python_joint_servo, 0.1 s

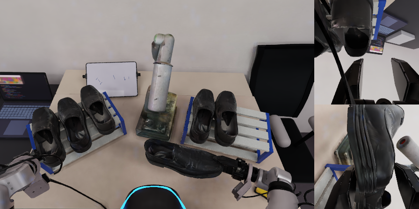R joints -61 -96 77 28 -60 -70 -77, 240 -224 191, 41 90 -16, 8 14 99, 44. L joints -117 118 -76 7 35 -71 -65, 237 384 264, 60 43 -68, -55 84 5, 35. Camera 1 3 837, 61 -3 -79, -2 -100 2
right.servo_j([-1.060, -1.681, 1.353, 0.487, -1.040, -1.220, -1.337])
right.gripper.move(0.044)
left.servo_j([-2.037, 2.056, -1.319, 0.123, 0.619, -1.243, -1.134])
left.gripper.move(0.035)

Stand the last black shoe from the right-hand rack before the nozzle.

right.servo_j([-1.065, -1.533, 1.353, 0.529, -1.092, -1.163, -1.322])
right.gripper.move(0.004)
